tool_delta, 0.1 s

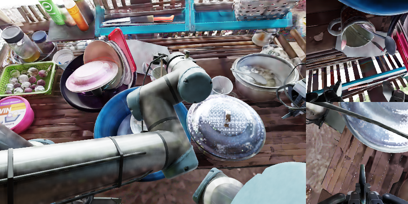R 454 568 256, 5 98 -17, -39 18 90, 11. L 43 522 463, -13 58 81, -97 -23 0, 76. Camera 768, -3 89 46, 100 3 0

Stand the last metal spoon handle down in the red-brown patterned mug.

R497498470500500500490 L500500500500500500499
